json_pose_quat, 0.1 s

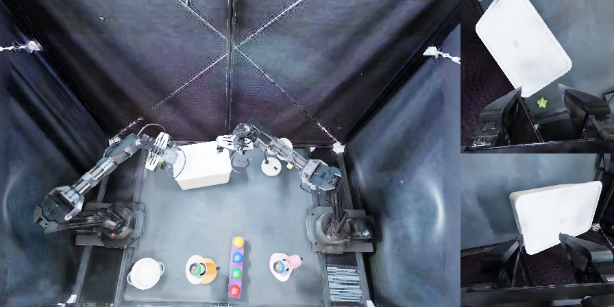R 270 9 226, -8 39 -92, -11 91 39, 62. L 238 233 234, 12 -43 -90, -89 35 -29, 62. Camera -219 6 1230, 44 -1 -90, 2 -100 3
{"right": {"position": [0.270, 0.009, 0.226], "rotation": [0.026, 0.060, -0.978, -0.200], "gripper": 0.062}, "left": {"position": [0.238, 0.233, 0.234], "rotation": [0.067, 0.527, -0.819, 0.218], "gripper": 0.062}}

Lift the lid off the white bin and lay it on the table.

{"right": {"position": [0.281, 0.009, 0.236], "rotation": [0.026, 0.082, -0.974, -0.210]}, "left": {"position": [0.242, 0.233, 0.242], "rotation": [0.072, 0.517, -0.826, 0.212]}}
